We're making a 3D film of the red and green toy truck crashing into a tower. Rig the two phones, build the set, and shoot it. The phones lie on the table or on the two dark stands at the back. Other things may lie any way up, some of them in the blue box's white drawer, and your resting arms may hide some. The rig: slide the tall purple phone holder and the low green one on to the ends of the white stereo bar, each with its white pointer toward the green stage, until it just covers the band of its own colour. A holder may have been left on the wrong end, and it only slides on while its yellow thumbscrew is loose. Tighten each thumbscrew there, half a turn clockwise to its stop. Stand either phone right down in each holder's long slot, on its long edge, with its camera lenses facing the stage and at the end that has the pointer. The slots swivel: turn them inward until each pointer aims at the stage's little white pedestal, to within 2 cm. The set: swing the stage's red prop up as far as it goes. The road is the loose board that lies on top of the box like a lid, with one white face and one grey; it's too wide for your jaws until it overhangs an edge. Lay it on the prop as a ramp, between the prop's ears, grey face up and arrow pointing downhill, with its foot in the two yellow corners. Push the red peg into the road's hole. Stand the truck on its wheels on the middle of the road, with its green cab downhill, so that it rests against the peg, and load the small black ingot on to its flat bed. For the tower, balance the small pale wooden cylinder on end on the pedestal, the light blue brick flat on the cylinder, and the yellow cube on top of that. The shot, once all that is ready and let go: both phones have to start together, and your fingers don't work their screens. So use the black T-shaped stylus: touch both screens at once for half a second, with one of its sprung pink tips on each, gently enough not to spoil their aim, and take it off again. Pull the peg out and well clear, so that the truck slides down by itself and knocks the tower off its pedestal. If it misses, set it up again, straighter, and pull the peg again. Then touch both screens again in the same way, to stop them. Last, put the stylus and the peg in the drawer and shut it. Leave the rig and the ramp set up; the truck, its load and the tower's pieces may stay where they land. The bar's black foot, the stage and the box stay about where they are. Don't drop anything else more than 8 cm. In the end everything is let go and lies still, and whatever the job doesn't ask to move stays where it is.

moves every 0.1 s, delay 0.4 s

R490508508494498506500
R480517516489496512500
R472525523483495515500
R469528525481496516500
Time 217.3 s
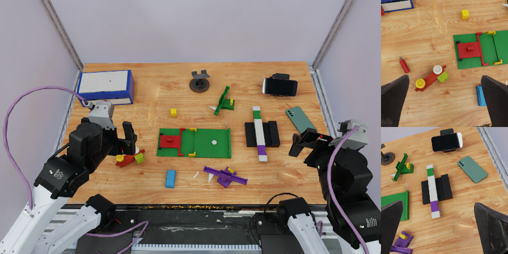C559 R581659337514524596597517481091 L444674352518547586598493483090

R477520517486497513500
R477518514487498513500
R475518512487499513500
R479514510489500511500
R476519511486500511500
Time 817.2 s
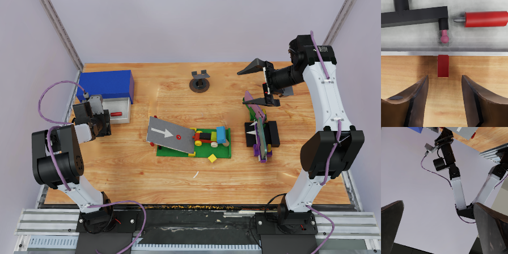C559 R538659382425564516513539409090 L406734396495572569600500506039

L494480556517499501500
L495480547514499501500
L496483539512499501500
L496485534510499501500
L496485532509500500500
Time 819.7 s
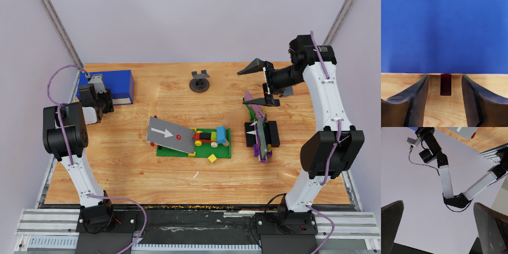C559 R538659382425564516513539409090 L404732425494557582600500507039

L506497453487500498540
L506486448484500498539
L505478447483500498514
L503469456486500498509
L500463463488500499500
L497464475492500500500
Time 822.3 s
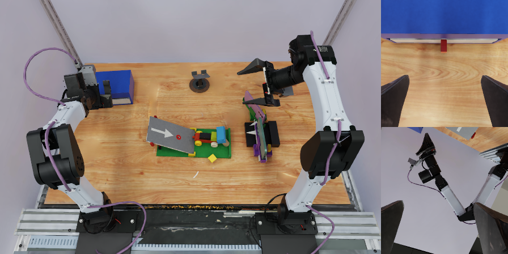C559 R538659382425564516513539409090 L405708410495566575600501506090

hold
hold
hold
hold
hold
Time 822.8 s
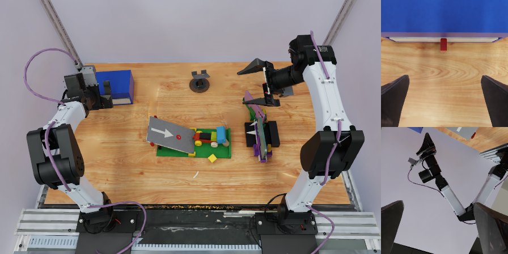C559 R538659382425564516513539409090 L405708410495566575600501506090

hold
hold
hold
hold
hold
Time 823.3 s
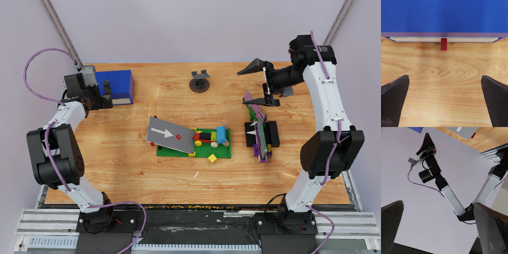C559 R538659382425564516513539409090 L405708410495566575600501506090

done
